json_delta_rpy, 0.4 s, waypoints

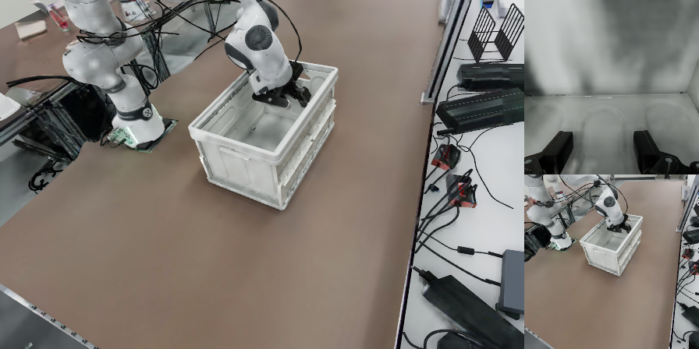R 538 230 98, 3 49 -87, -100 8 0, 63. Camera 880 -605 744, -35 56 -75, 90 41 -12

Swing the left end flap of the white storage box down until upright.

{"arm": {"position": {"x": 1.2, "y": 15.9, "z": -3.4}, "rotation": {"roll": 0.7, "pitch": -0.2, "yaw": 0.0}, "grip": 1.00}}
